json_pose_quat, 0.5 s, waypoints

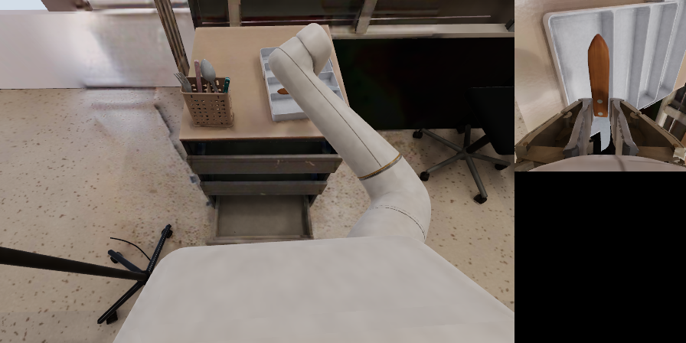R 733 -140 906, 53 -20 -83, 84 0 54, 16. Camera 171 29 1454, 46 -3 -89, -6 -100 0
{"arm": {"position": [0.733, -0.140, 0.906], "rotation": [0.265, 0.694, 0.657, 0.128], "gripper": 0.016}}

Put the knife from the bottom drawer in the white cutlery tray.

{"arm": {"position": [0.830, -0.135, 0.866], "rotation": [0.246, 0.702, 0.658, 0.115], "gripper": 0.000}}
